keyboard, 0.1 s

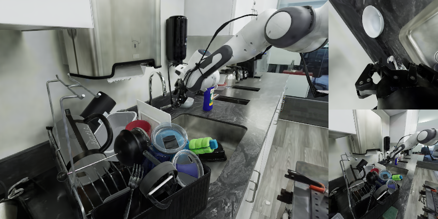R 67 332 1081, -35 80 49, 17 57 -80, 75. Camera 586, 0 35 94, 100 0 0

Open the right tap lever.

> d1 f2 s2 x31
